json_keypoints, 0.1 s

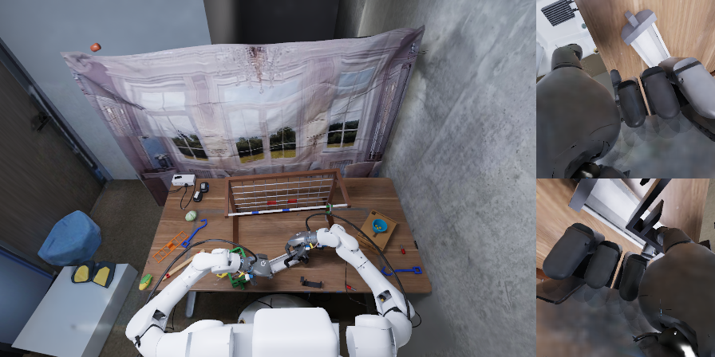R 410 -48 114, -39 9 -92, -78 -57 28, 4, tips -42 -160 226, -44 -170 227, -17 -147 130, 6 -146 128, 25 -145 122. L 300 101 145, 15 18 -97, 47 -88 -9, 50, tips -83 137 220, -85 198 220, -37 148 124, -17 150 124, 3 154 118. Camera -89 39 1346, 63 2 -77, 0 -100 -3
{"right": {"points": [457.0, -58.9, 223.8, 419.6, -41.5, 110.4, 400.8, -55.3, 117.1], "thumb": [-42.3, -159.7, 225.8], "index": [-44.0, -170.4, 227.3], "middle": [-17.1, -147.4, 129.8], "ring": [6.1, -146.4, 127.9], "little": [24.9, -144.7, 121.9]}, "left": {"points": [281.7, 79.5, 262.0, 316.2, 69.8, 142.3, 283.5, 131.4, 148.3], "thumb": [-82.9, 137.3, 219.7], "index": [-84.8, 198.2, 220.0], "middle": [-36.6, 148.3, 124.4], "ring": [-17.0, 150.4, 123.6], "little": [2.9, 154.2, 117.8]}}

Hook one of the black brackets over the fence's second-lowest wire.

{"right": {"points": [462.2, -29.3, 223.4, 417.8, -10.9, 113.0, 402.3, -22.1, 119.1], "thumb": [-42.4, -159.5, 225.9], "index": [-44.1, -170.5, 227.4]}, "left": {"points": [272.1, 62.4, 262.2, 317.2, 60.8, 146.8, 294.0, 118.0, 153.6], "thumb": [-81.8, 139.4, 219.5], "index": [-83.7, 195.3, 220.0]}}
